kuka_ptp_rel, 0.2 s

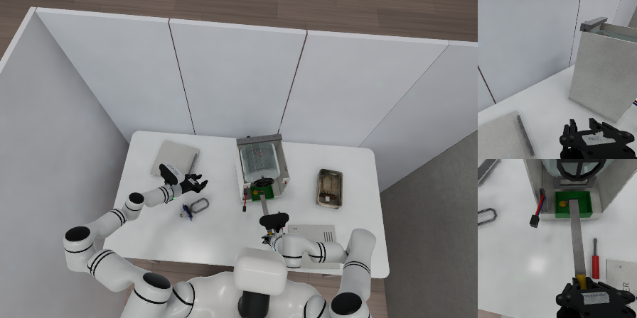R joints 45 102 -146 -124 31 98 80, 239 -90 107, 29 8 -96, 27 -96 0, 16. L joints -28 -64 -34 -80 20 -16 87, 434 211 142, 56 -53 -64, -63 -77 8, 30. Camera 34 44 1269, 41 2 -91, 9 -100 2

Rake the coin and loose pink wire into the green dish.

R: PTP_REL {A1 -3.78, A2 -14.21, A3 0.26, A4 -3.59, A5 4.16, A6 -15.63, A7 -15.39}
R: GRIP(0.0)
L: PTP_REL {A1 3.15, A2 -1.09, A3 -5.42, A4 3.34, A5 1.07, A6 -16.40, A7 8.66}
L: GRIP(32.9)
